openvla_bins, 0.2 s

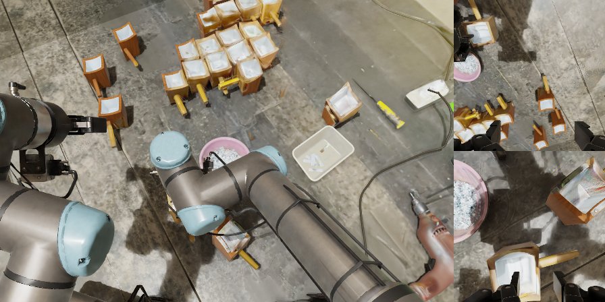R -111 136 899, -2 46 89, 5 89 -45, 44. L -298 -49 668, -3 -6 100, -100 1 -3, 88. Camera 1024, 2 -45 -89

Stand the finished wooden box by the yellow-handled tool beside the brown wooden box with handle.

131 120 131 128 132 137 127 128 128 128 128 128 128 255
